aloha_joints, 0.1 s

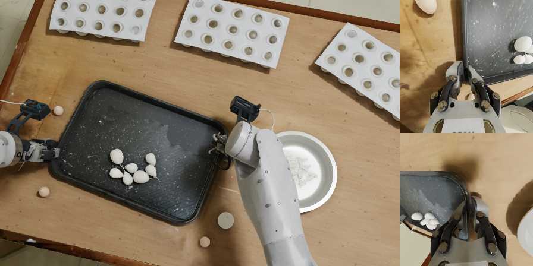R joints -61 -93 61 -59 -59 33 64, 492 6 18, 25 27 -93, -14 -94 -31, 7. L joints 90 -59 -96 -69 42 -29 -63, 386 423 19, 33 -34 -88, -14 -94 31, 8. Camera 140 -14 1111, 33 7 -94, 22 -97 0
[1.572, -1.025, -1.667, -1.209, 0.731, -0.513, -1.092, 0.06, -1.071, -1.631, 1.071, -1.022, -1.025, 0.578, 1.119, 0.05]

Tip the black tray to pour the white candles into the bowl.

[1.572, -1.039, -1.666, -1.352, 0.721, -0.406, -1.173, 0.00, -1.044, -1.577, 1.097, -1.083, -1.006, 0.558, 1.188, 0.00]
